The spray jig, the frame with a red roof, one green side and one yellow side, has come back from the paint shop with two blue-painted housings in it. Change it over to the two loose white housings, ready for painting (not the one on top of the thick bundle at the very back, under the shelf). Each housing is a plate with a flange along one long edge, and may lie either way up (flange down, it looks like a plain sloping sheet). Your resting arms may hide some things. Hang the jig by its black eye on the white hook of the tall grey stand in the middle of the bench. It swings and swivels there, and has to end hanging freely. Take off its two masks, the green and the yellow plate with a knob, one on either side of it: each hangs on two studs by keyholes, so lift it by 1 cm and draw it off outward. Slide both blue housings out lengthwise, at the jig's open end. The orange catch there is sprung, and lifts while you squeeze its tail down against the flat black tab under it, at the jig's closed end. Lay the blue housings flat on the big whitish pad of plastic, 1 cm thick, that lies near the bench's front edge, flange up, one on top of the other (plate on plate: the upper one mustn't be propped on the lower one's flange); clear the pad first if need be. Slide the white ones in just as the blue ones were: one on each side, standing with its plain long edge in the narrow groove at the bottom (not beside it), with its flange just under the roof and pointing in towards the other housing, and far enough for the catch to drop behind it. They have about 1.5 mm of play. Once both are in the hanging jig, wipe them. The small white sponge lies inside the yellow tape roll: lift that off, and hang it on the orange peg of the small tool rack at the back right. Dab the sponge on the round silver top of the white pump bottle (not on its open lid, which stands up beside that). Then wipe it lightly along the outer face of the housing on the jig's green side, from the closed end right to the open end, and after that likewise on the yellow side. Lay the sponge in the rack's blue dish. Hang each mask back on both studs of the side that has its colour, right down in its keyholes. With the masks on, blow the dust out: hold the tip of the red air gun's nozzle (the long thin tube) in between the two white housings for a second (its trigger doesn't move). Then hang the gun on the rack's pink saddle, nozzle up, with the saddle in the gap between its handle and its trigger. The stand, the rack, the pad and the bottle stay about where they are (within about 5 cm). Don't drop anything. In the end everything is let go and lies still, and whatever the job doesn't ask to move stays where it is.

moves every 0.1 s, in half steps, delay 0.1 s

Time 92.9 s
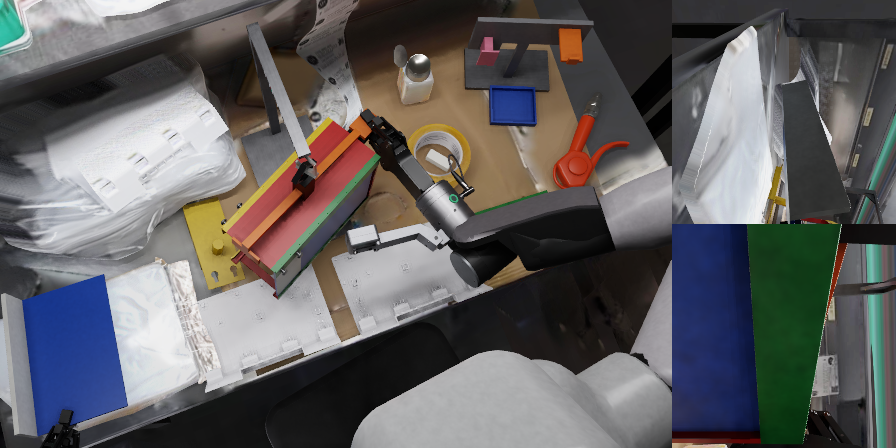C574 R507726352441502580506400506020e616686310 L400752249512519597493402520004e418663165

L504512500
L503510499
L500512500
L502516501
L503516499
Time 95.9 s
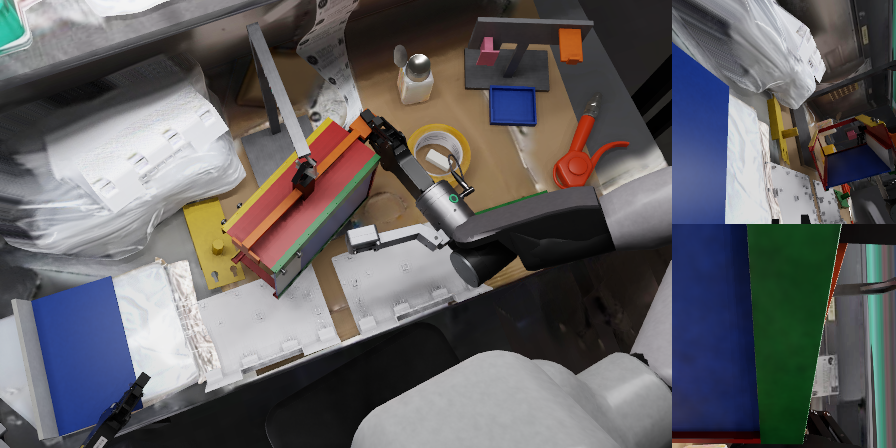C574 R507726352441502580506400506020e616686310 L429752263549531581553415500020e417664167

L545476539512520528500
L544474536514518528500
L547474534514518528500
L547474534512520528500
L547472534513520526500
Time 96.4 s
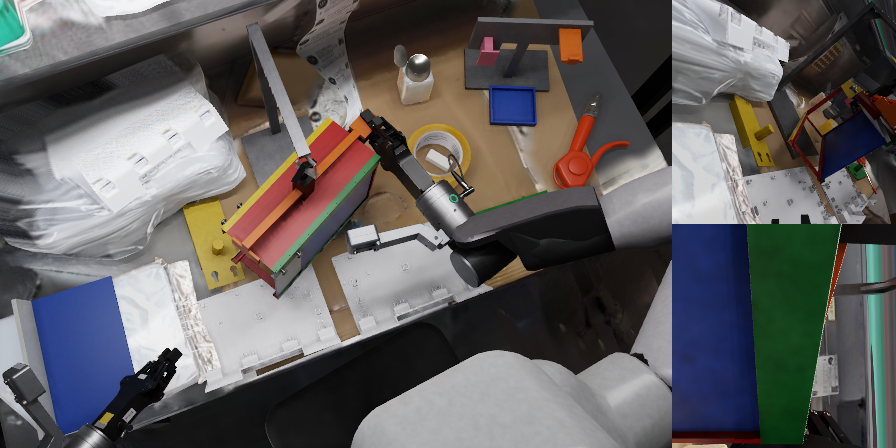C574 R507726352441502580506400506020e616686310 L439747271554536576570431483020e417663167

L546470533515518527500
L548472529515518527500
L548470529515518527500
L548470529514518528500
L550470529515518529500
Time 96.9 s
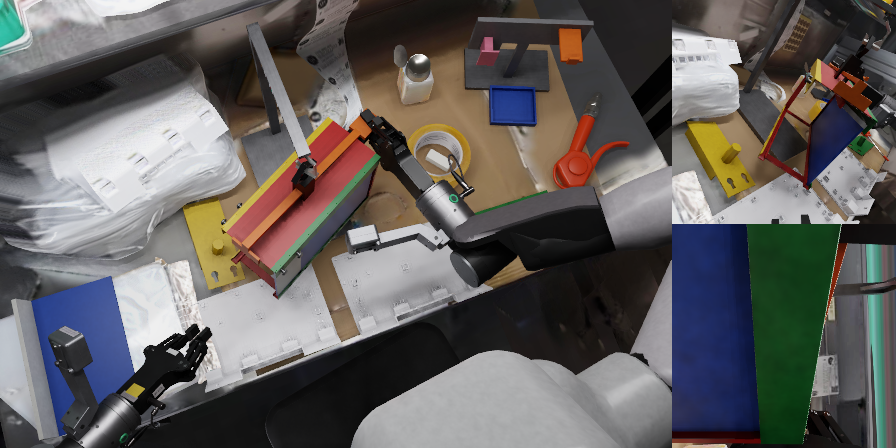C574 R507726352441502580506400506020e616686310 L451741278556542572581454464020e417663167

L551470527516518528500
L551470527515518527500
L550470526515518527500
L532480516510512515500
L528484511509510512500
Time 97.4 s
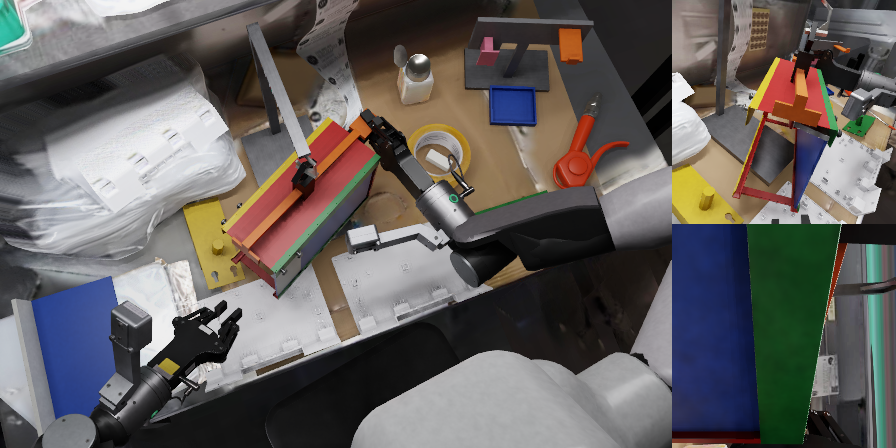C574 R507726352441502580506400506020e616686310 L461735284556546569582477448020e417664168

L528486511509512517500
L533480514509512517500
L519488511506506510500
L517490507505506507500
L515492506506506510500
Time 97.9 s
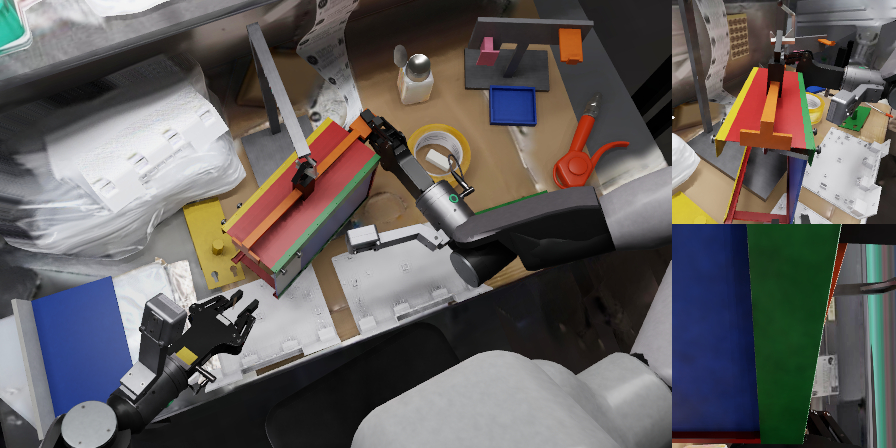C574 R507726352441502580506400506020e616686310 L466733286556548568580490441020e416664170

L517490507506506510500
L516492504505504507500
L515492506503504506500
L516492504503506506500
L515492506505506507500
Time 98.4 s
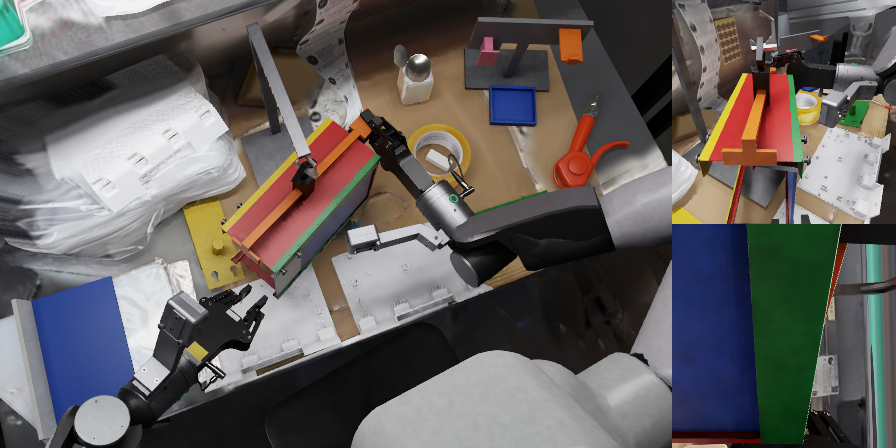C574 R507726352441502580506400506020e616686310 L470731288555549567578498438020e415665171

L508496502502502505500
L504498500e502508497
Le503508495
L502504497
L502504497
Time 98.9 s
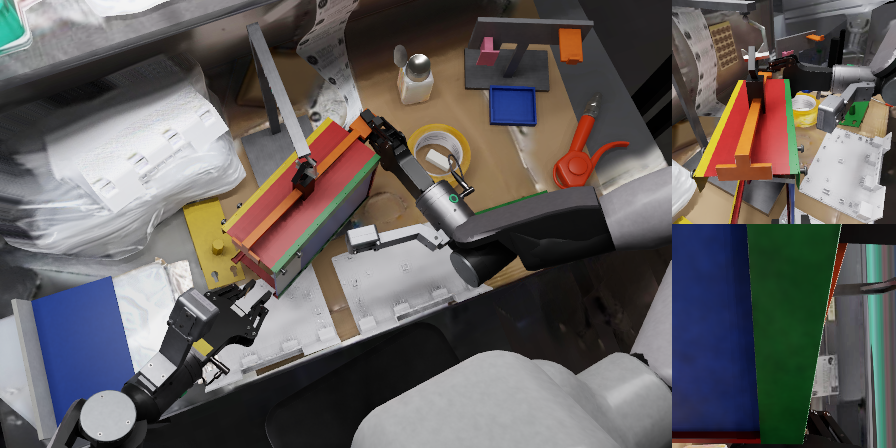C574 R507726352441502580506400506020e616686310 L471730289555550567578500437020e415666172

hold
hold
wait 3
L515510511
L524518523
L527520525
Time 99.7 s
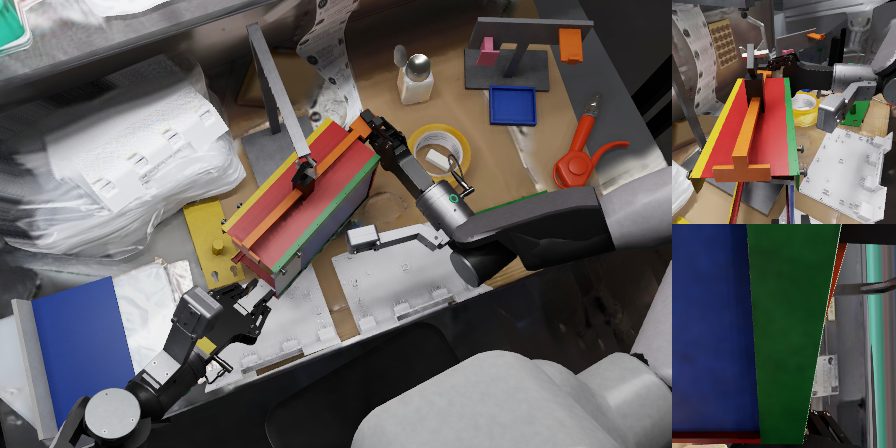C574 R507726352441502580506400506020e616686310 L473731291554550567578501437020e414667174

L513514514
L510512510
L509514512
L512514511
L510512510
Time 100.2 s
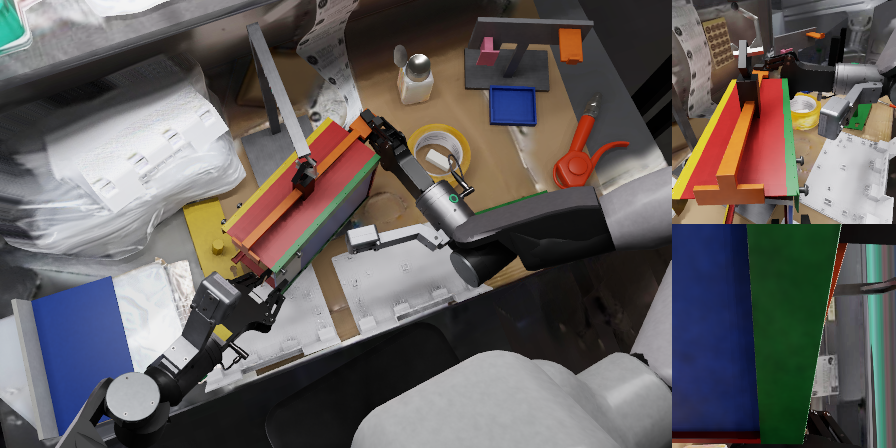C574 R507726352441502580506400506020e616686310 L477734295555550567577500437020e413671180

L507510511
L507510511
L508510509
L508510507
L502506504
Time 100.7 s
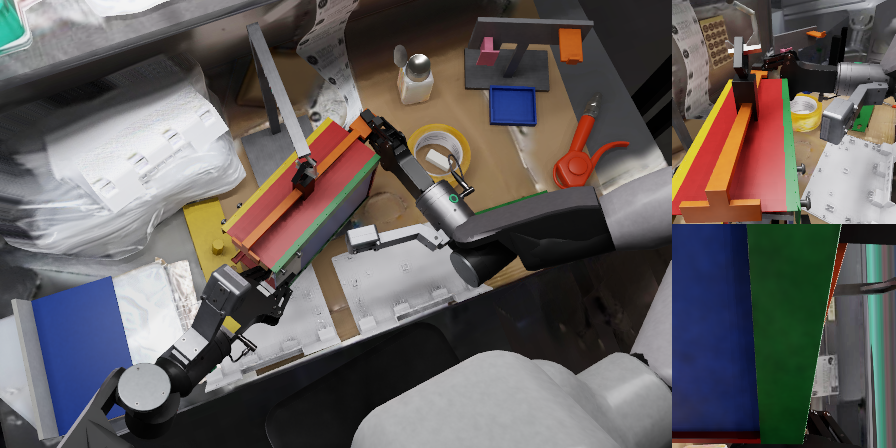C574 R507726352441502580506400506020e616686310 L479735297555550567577500437020e412672183

L499504502
L497504501
L497504501
hold
hold
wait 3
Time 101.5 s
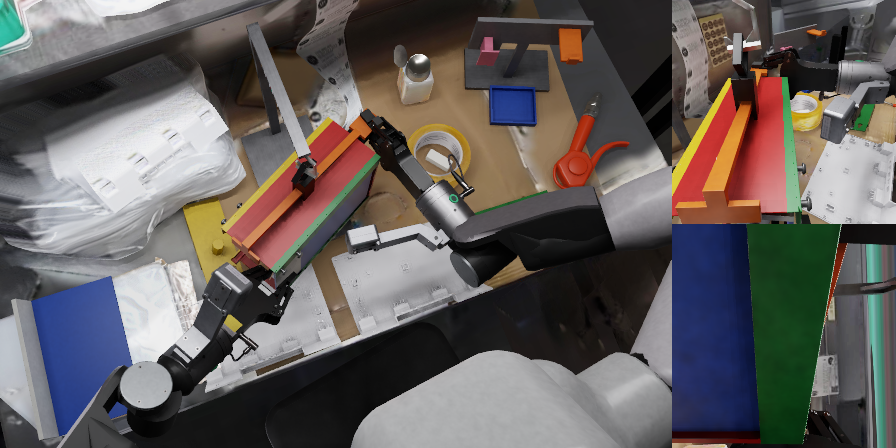C574 R507726352441502580506400506020e616686310 L479736297555550567577500437020e412673183

hold
L500500500500500500480
L500500500500502500480
L500500500500502500489
hold
hold
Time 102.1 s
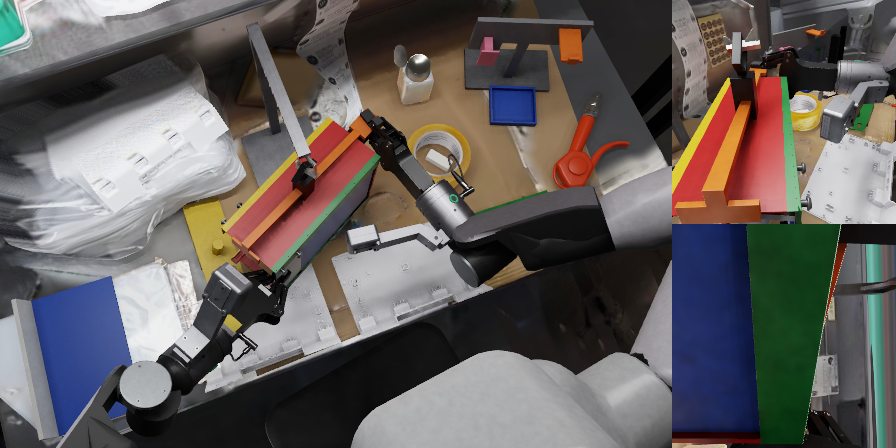C574 R507726352441502580506400506020e616686310 L479736297555550567577500436004e412673183

hold
L493498492
L487496486
L483496481
L484496479
L471494463
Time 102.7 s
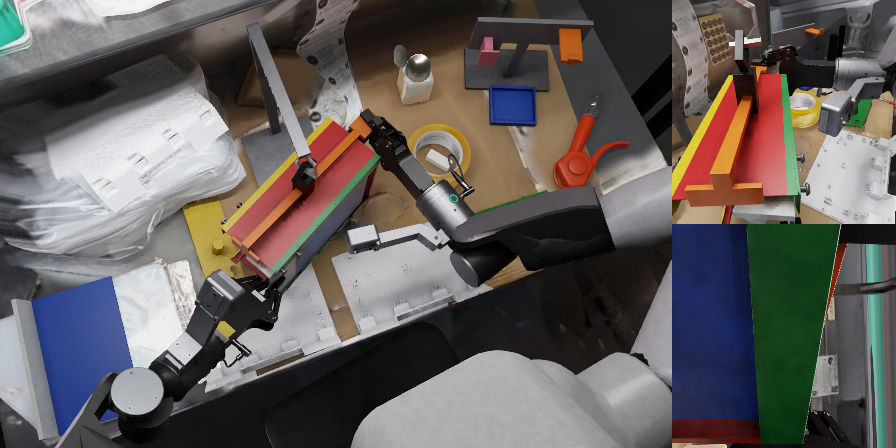C574 R507726352441502580506400506020e616686310 L476736294555550567577500436004e413670179

L458492449
L452494443
L471496465
L471494465
L463492451
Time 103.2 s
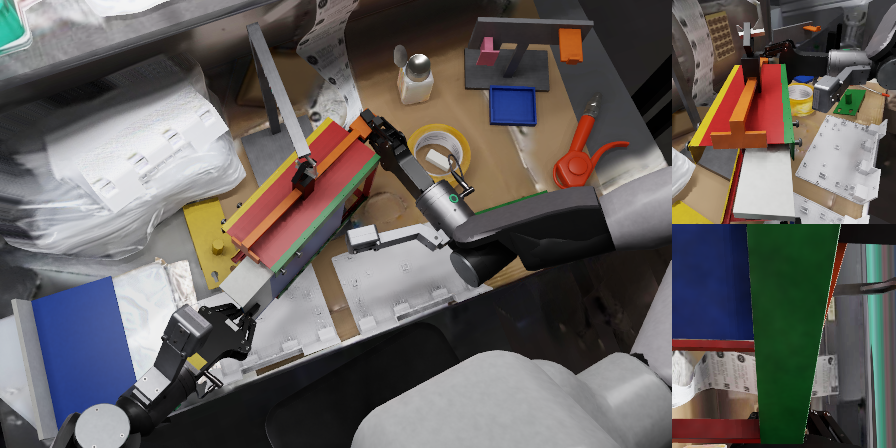C574 R507726352441502580506400506020e616686310 L467734283555550566577500436004e417664168

L452494443
L471498465
L471498465
L462494453
L450494442
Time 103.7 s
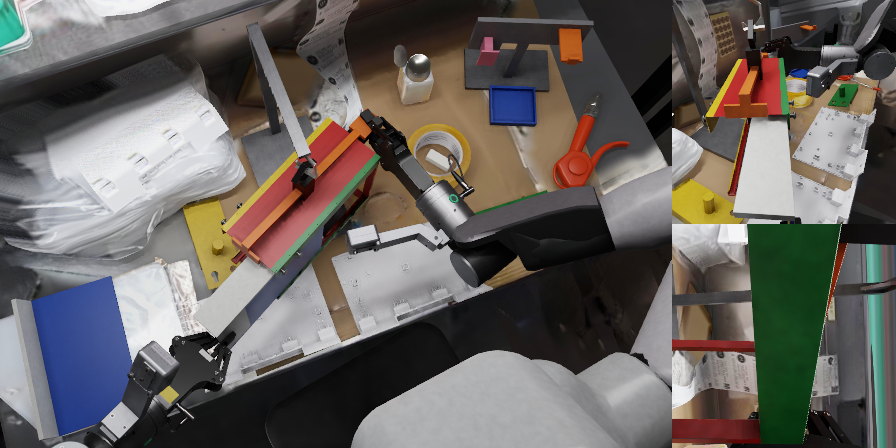C574 R507726352441502580506400507020e616686310 L458733272556550566577500436004e422657159

L470496464
L470496464
L462494453
L450496442
L470498464e515474490
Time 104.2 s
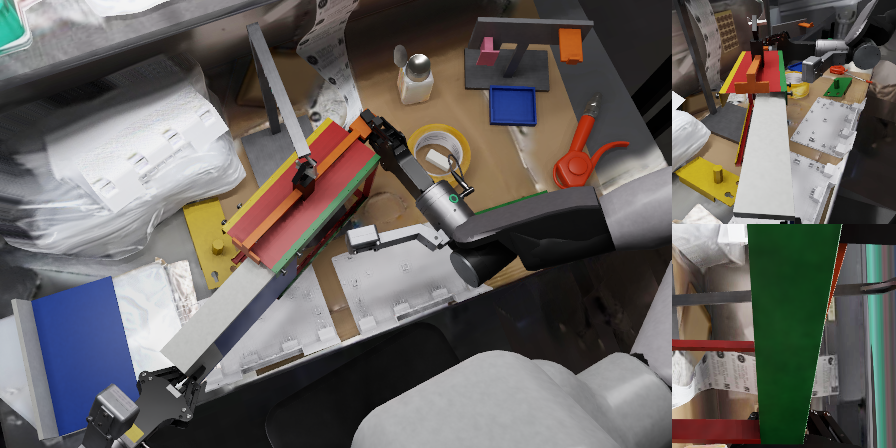C574 R507726352440502580506400507020e616686310 L448732259556550567577500436004e428651153

L470496464e514474492
L462494453
L450494442
L469496466
L474504490505490515497
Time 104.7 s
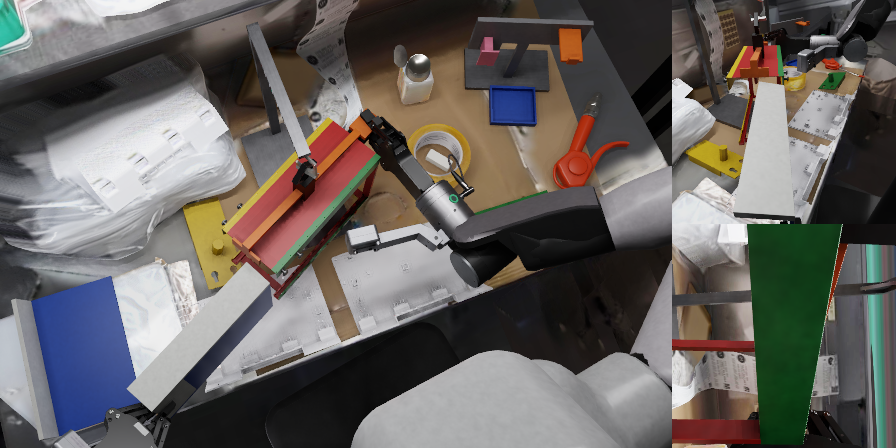C574 R507726352440502580506400507020e616686310 L440731250555551566577500436004e432647150

L476506502513486526497
L476506502514486528497
L478506506514486528497
L477504508514486528497
L478504506512486528497
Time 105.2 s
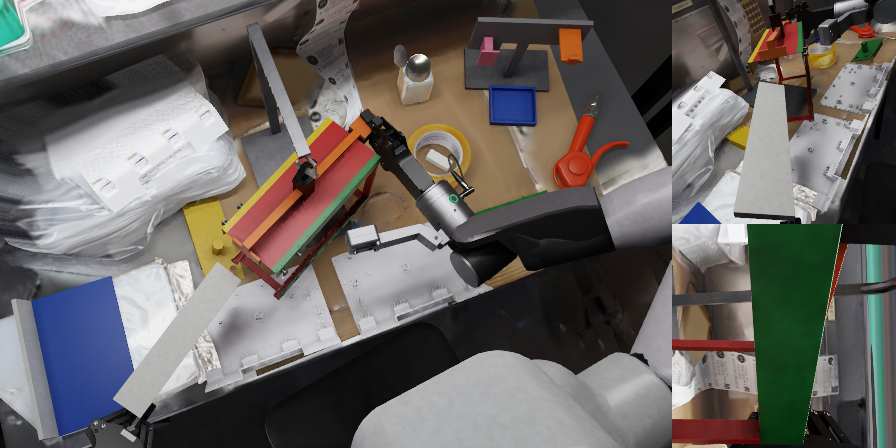C574 R507726352441502580506400506020e616686310 L432734251532554578580528447004e436644147

L477504508512486528497e508486498
L479506509511486529497e503488502
L481512505508488530497
L481512505509486528497
L478510506509486528497
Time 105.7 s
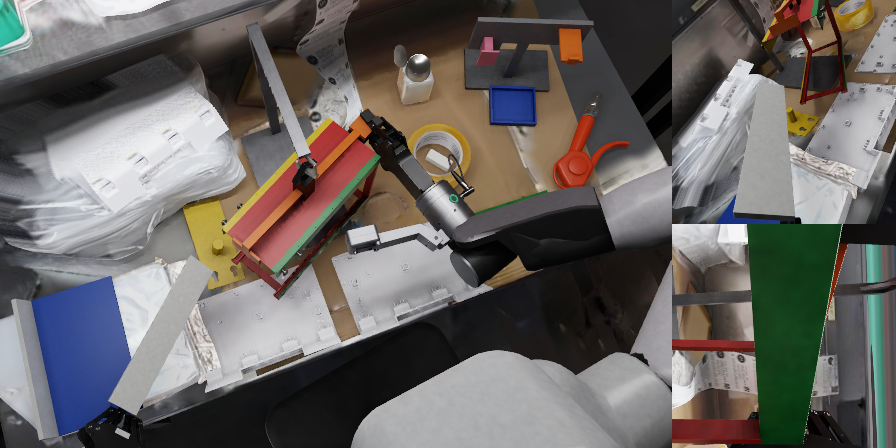C574 R507726352441502580506400506020e616686310 L425737253506552585574555461004e437643146

L483510506508486530497
L483508506508486530497
L484508507509486528497e473510519
L484510507508486530497e466514527
L491516504505488528497
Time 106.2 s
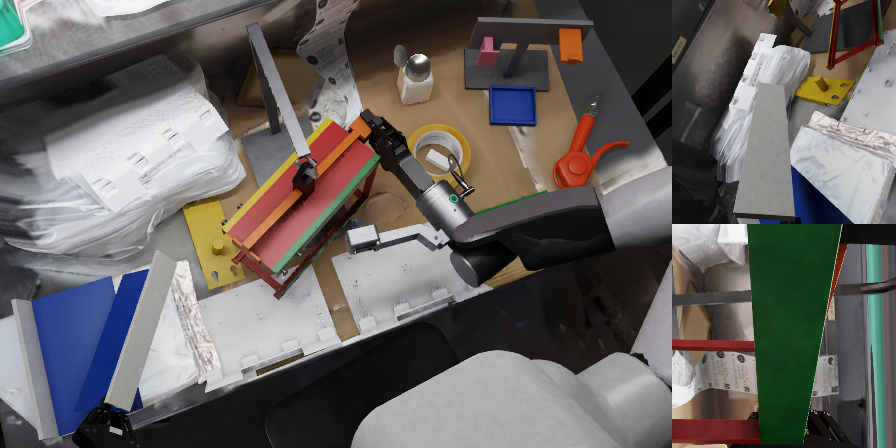C574 R507726352441502580506400506020e616686310 L417739254477543587556579476004e432647150

L492516502503488527497
L492516502502486529497
L495518502501484531497
L498518503499486530497
L500520504498486529497
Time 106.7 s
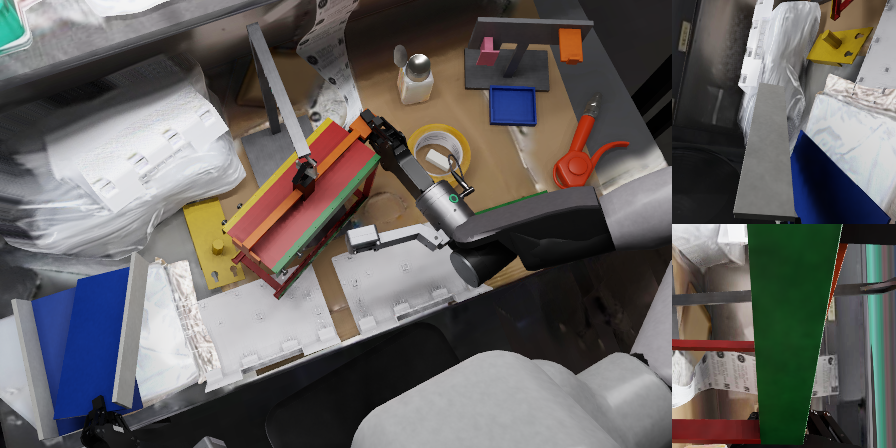C574 R507726352441502580506400506020e616686310 L413743253456534583537591482004e424656157

L496520502498486529497
L501520503498486529497
L499520502495486529497
L503522502493486528497
L502520501495486529497
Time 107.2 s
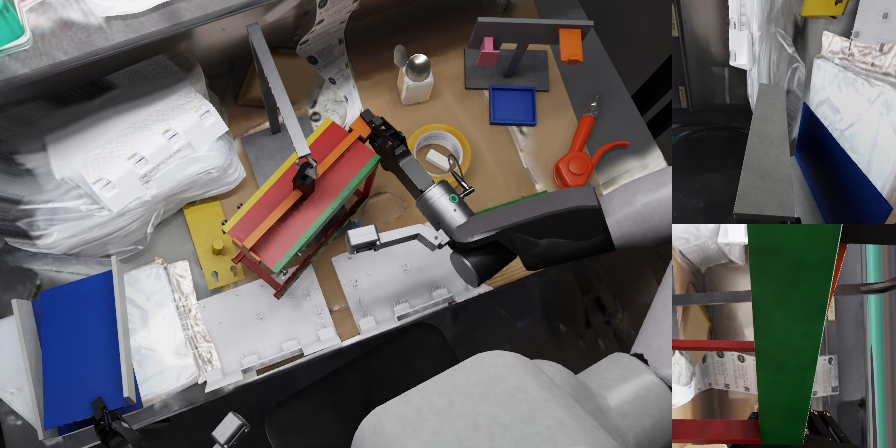C574 R507726352441502580506400506020e616686310 L410748253436522573512597481004e417670169

L506524501498492515497
L500526491498494508497e521544480
L500526488
L499514493
L500508500
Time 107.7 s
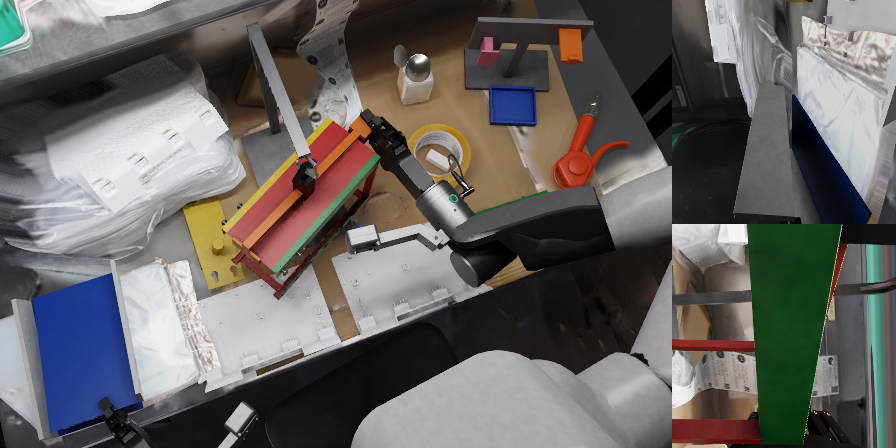C574 R507726352441502580506400506020e616686310 L411753252432519571506598480004e419680170

L501510503
L501512503
L499510502e511516488
L499504502e510510487
L499502497
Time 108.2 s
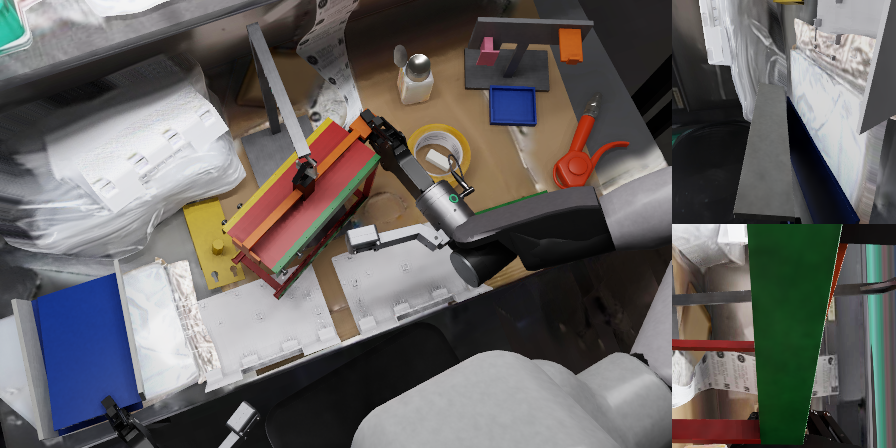C574 R507726352441502580506400506020e616686310 L411755253432518571506598481004e420682169

hold
hold
hold
L501508498492500498518
L502520497484500496518
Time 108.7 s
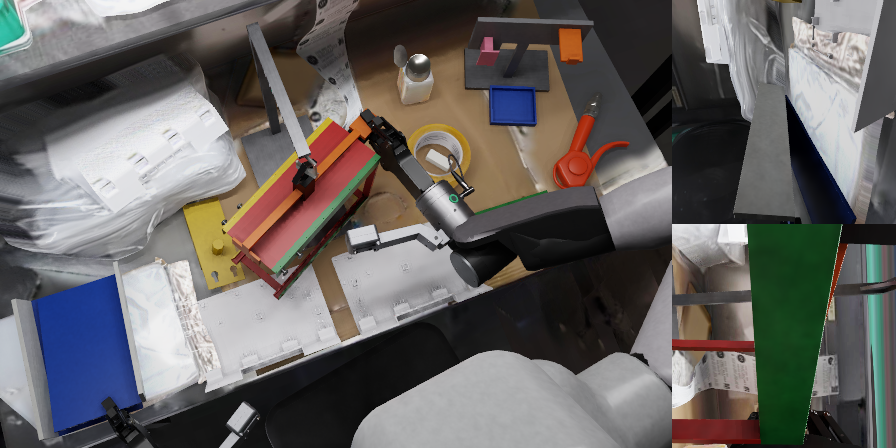C574 R507726352441502580506400506020e616686310 L411757252432522570508597476013e420682169

L505524496481500494514
L505522496481500494500
L512512470489500496500
L520500445
L517504454
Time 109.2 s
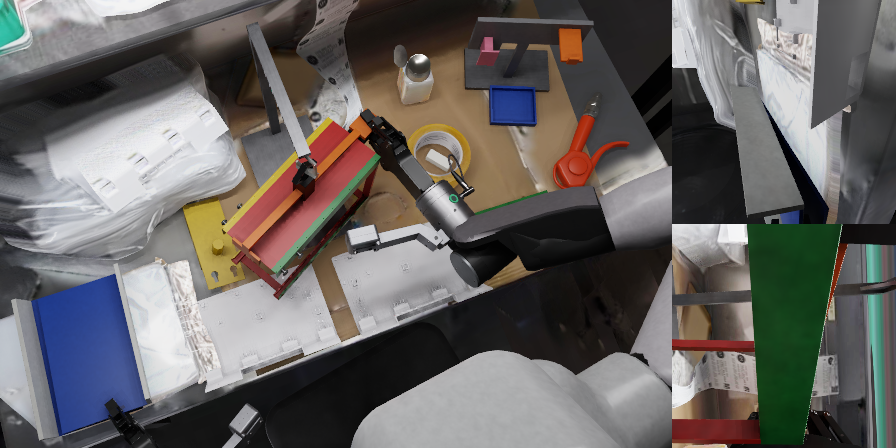C574 R507726352441502580506400506020e616685310 L414761246433531567510594467021e419677167

R482500511501484498490 L519504479496510486500e500464484
R466502520501468498490 L528500491498520476500e495436484
R464500528501464498490 L528500486495522472500
R464498528501464498490 L529504489493522471500
R463498525504464498490 L530506492493524471500
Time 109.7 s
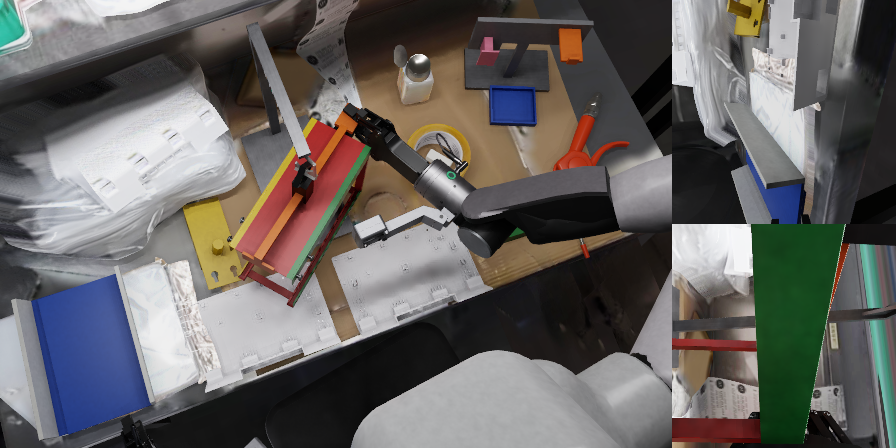C574 R498726356420502560503400508020e617680311 L422762244455546577525589461021e419665165

R459496523504464498490 L529506493493524471500
R476498514503480499490 L526504494492522473500
R493498508 L524502498492522473500
L524498502492522473500
L521496503492522473500
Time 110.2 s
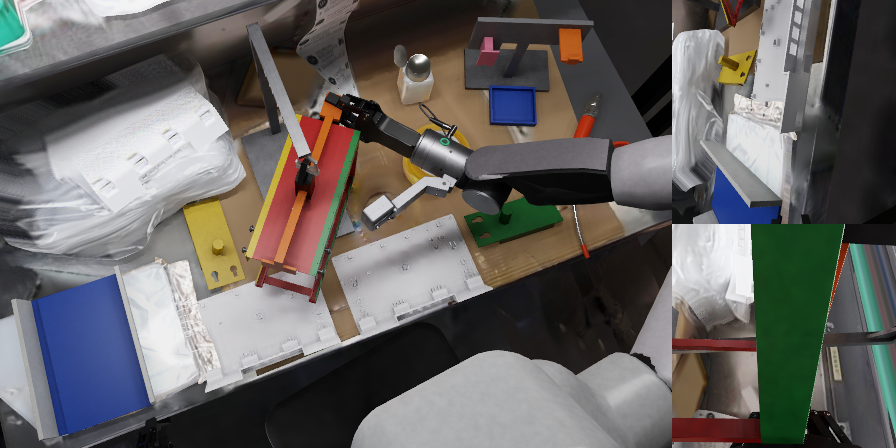C574 R494725358413502550502400507020e616678312 L430764243483559579538578450021e419653165

L522492506492522473500
L519490506491522474500
L519488511489520475500
L515488513487520474500
L514484520490520473500
